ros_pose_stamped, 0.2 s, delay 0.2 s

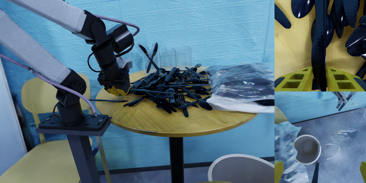R 276 -374 313, 50 0 -87, 1 -100 1, 94. L 167 237 27, 36 -6 -93, -13 -99 1, 15. Camera -416 -4 283, 88 27 -38, 25 -96 -12
right_pose: {position: {x: 0.2762, y: -0.3740, z: 0.3135}, orientation: {x: 0.966, y: 0.007, z: 0.257, w: 0.002}}
right_gripper: {position: 0.0940}
left_pose: {position: {x: 0.1669, y: 0.2366, z: 0.0268}, orientation: {x: 0.981, y: -0.062, z: 0.184, w: 0.017}}
left_gripper: {position: 0.0153}

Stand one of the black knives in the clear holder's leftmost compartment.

right_pose: {position: {x: 0.2761, y: -0.3740, z: 0.3136}, orientation: {x: 0.966, y: 0.007, z: 0.258, w: 0.003}}
left_pose: {position: {x: 0.1666, y: 0.2372, z: 0.0621}, orientation: {x: 0.981, y: -0.062, z: 0.183, w: 0.016}}
left_gripper: {position: 0.0112}
